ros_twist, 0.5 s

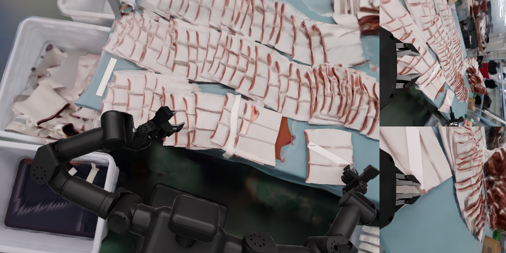R 493 -703 48, 66 -18 -73, -30 -95 -3, 21. L 398 169 358, 62 -45 -65, -59 -81 1, 49. Camera 151 39 1454, 21 6 -98, 31 -95 0

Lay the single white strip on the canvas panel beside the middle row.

right_twist: {linear: {x: -0.025, y: 0.009, z: 0.065}, angular: {x: 0.00, y: 0.00, z: 0.00}}
right_gripper: {position: 0.025}
left_twist: {linear: {x: 0.000, y: 0.000, z: 0.000}, angular: {x: 0.00, y: 0.00, z: 0.00}}
left_gripper: {position: 0.050}
